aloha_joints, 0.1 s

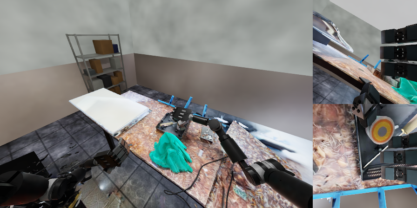R joints 135 -61 -105 -59 71 40 -81, 683 -210 51, 17 -46 -87, -98 -18 -9, 37, tips -110 -62 133, -116 -120 130, -80 -125 131, -56 -142 123. L joints -100 -66 -111 22 -108 -129 33, 480 208 28, 94 -28 -20, 7 -39 92, 33, tips -111 67 130, -102 104 129, -78 123 129, -55 142 122. Torso joints 267. Base. Camera 34 1 689, 83 0 -55, 0 -100 0
[-1.739, -1.152, -1.939, 0.392, -1.884, -2.260, 0.578, 0.29, -0.111, 0.067, 0.130, -0.102, 0.104, 0.129, -0.078, 0.123, 0.129, -0.055, 0.142, 0.122, 2.358, -1.062, -1.824, -1.028, 1.236, 0.705, -1.412, 0.33, -0.110, -0.062, 0.133, -0.116, -0.120, 0.130, -0.080, -0.125, 0.131, -0.056, -0.142, 0.123, 0.267, 0.000, 0.000, 0.000]

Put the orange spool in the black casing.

[-1.739, -1.152, -1.939, 0.392, -1.884, -2.260, 0.578, 0.28, -0.111, 0.067, 0.130, -0.102, 0.104, 0.129, -0.078, 0.123, 0.129, -0.055, 0.142, 0.122, 2.362, -1.050, -1.862, -1.024, 1.258, 0.686, -1.402, 0.32, -0.111, -0.062, 0.133, -0.117, -0.121, 0.130, -0.080, -0.124, 0.131, -0.056, -0.141, 0.123, 0.267, 0.000, 0.000, 0.000]
